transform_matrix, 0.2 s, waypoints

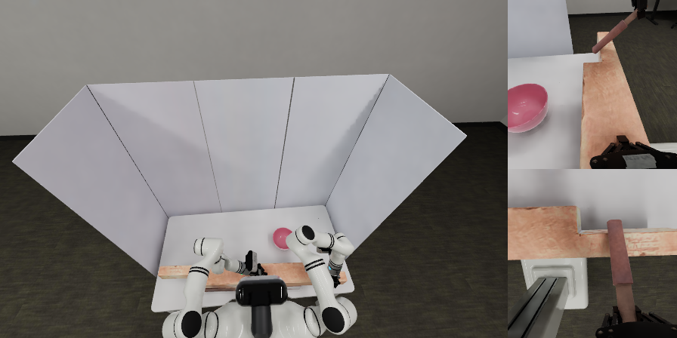R 149 -353 252, -33 0 -95, -2 -100 0, 24. L 253 -53 157, -2 -71 -70, -100 2 0, 0. Camera -77 34 1421, 66 -4 -75, -5 -100 1
right matrix: 0.945 -0.017 -0.325 0.149 -0.016 -1.000 0.004 -0.353 -0.325 0.002 -0.946 0.252; gripper: 0.024
left matrix: -0.017 -1.000 -0.017 0.253 -0.704 0.024 -0.709 -0.053 0.710 0.000 -0.705 0.157; gripper: 0.000

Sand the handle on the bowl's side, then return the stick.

right matrix: 0.945 -0.022 -0.328 0.148 -0.021 -1.000 0.006 -0.367 -0.328 0.001 -0.945 0.252; gripper: 0.000
left matrix: -0.017 -1.000 -0.017 0.253 -0.711 0.024 -0.703 -0.051 0.703 0.000 -0.711 0.155
